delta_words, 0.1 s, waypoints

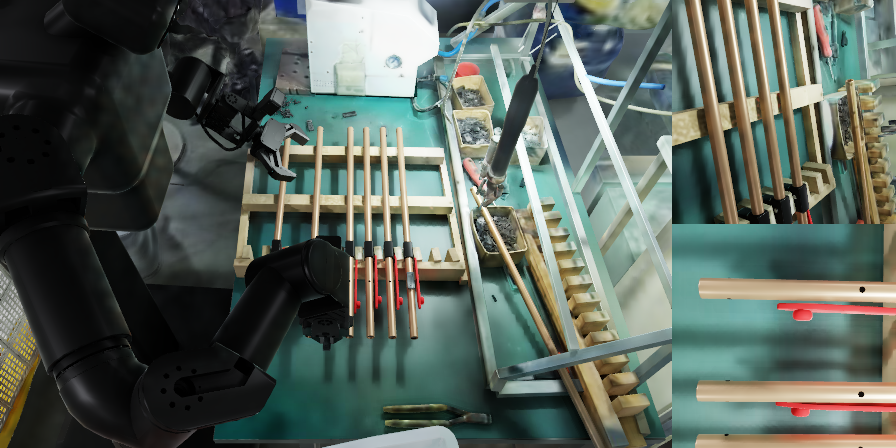R -18 925 435, 0 99 13, 100 1 -2, 13. L -71 893 838, 81 56 -17, -22 1 -98, 107. Camera 1039, 0 80 60, 100 0 0

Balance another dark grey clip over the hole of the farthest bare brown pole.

R right 16 up 1 away 16 cw 1 tipright 1 close 5
